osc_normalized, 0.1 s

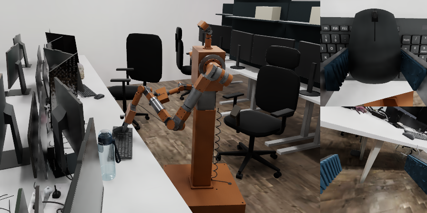R 390 -393 58, 93 0 -36, 13 -94 31, 88. L 568 200 72, 41 3 -91, 5 -100 -1, 60. Base. Camera 411 1973 867, -4 -94 -34, -100 5 0

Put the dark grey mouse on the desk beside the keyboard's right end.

[0.000, 0.000, 0.000, 0.000, 0.000, 0.000, -1.00, 0.004, -0.040, 0.002, 0.000, 0.000, 0.000, 0.09, 0.000, 0.000, 0.000]
